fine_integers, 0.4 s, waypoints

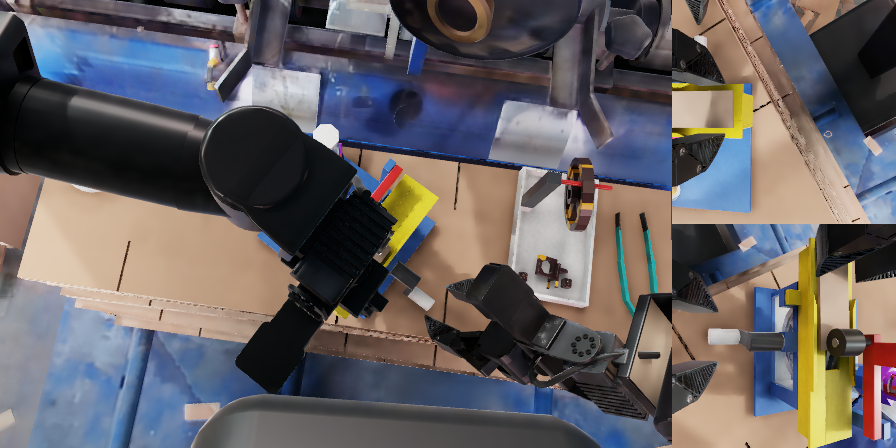R 251 -106 10, 26 48 -84, 88 -48 0, 44. L 249 32 66, 3 -2 -100, 47 88 0, 45. Camera 148 24 773, 25 4 -97, 16 -99 0
25124,-10551,953,-23708,-14121,-7030,4399,24868,3163,6557,7528,30166,-146,4520

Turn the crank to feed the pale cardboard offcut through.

25994,-8800,-2201,-23797,-14049,-7032,3958,25348,7116,10313,7558,30150,-128,4990
